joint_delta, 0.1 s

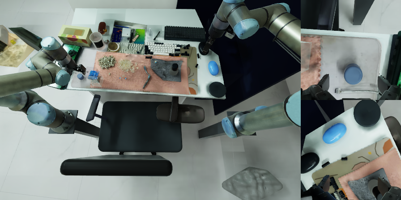R joints 108 -92 103 -102 -90 -41, 409 -320 244, 0 1 -100, -86 51 0, 87. L joints 55 -101 143 -133 -91 -34, 328 524 49, -1 0 -100, 0 100 0, 88. Camera -176 15 957, 33 0 -94, 1 -100 0

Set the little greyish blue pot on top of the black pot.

R500500500500500500501 L499501501500501499500
